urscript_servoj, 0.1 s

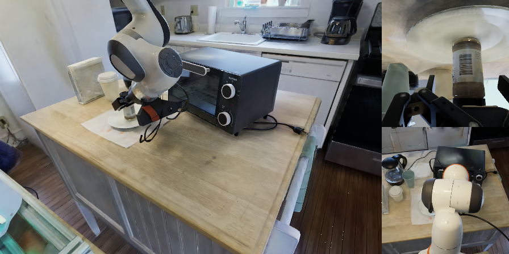R joints -16 19 -4 -137 70 119 -152, 471 9 70, 23 78 -58, -96 27 0, 88. Camera 10 -557 395, 71 46 -53, 53 -85 -4
servoj([-0.2879, 0.3311, -0.0783, -2.3928, 1.2264, 2.0801, -2.6490])
rq_move(0)

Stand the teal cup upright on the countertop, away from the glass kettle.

servoj([-0.2203, 0.0909, -0.0680, -2.4932, 1.1081, 2.2053, -2.4286])
